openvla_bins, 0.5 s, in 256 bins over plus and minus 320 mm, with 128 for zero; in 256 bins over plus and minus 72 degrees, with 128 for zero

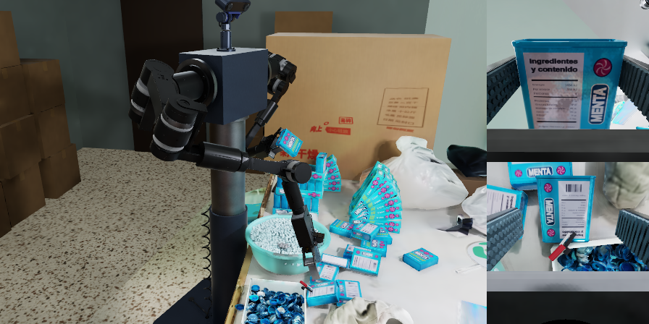R 233 340 1292, 32 92 24, -23 32 -92, 82. L 179 -94 1739, 47 -16 -87, -42 83 -38, 79. Base. Camera 884, 0 -94 -34

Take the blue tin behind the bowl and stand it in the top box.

128 128 128 128 128 128 255 164 135 143 104 76 181 115 128 128 128
